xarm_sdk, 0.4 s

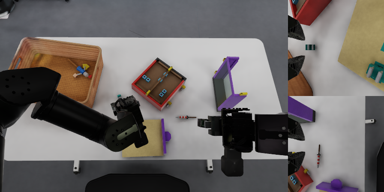R 354 -242 157, 34 1 -94, -4 100 0, 25. L 461 79 62, 53 24 -81, -42 91 0, 34. Camera 146 -6 872, 39 -1 -92, 2 -100 2
right.set_servo_cartesian([354.0, -242.0, 157.2, -179.9, 19.9, -177.8])
right.set_gripper_position(224)
left.set_servo_cartesian([461.1, 78.6, 62.0, -179.9, 35.5, -155.0])
left.set_gripper_position(309)

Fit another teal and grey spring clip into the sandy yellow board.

right.set_servo_cartesian([353.8, -241.9, 157.2, -179.9, 19.9, -177.8])
right.set_gripper_position(226)
left.set_servo_cartesian([475.4, 87.0, 40.7, -180.0, 35.2, -153.9])
left.set_gripper_position(262)
